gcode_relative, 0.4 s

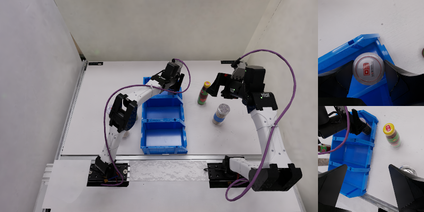R 307 -228 287, 73 40 -54, 18 -89 -42, 89. L 491 -48 101, 67 -34 -66, -44 -90 0, 63. Camera -167 20 950, 51 2 -86, 0 -100 -3

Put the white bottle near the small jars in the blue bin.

T2 G91 G1 X-7.7 Y4.9 Z1.9 A1.0 B1.3 C0.1 S81.3
